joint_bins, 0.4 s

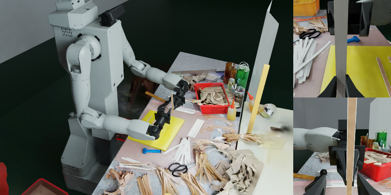R joints 0 -6 3 89 -20 3 82, 495 -38 196, 10 97 24, 100 -10 -1, 39. L joints 13 26 -23 -88 13 4 76, 517 34 159, -9 -96 -26, -99 10 -1, 11. Camera 884 -1516 1327, -28 78 -56, 94 34 0

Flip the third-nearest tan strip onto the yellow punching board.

123 134 139 114 99 146 126 112 120 110 136 144 154 105 136 0
